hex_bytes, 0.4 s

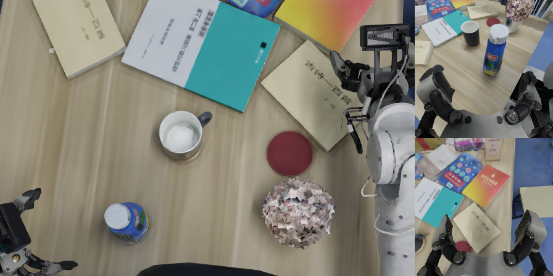R 272 1062 355, -6 54 84, 100 1 6, 120. L -243 1090 60, 80 39 44, 48 0 -88, 120. Camera 1298, 0 98 19, 100 0 0

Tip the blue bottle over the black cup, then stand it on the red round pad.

8008008008008008000007BE89D84D79382183A000
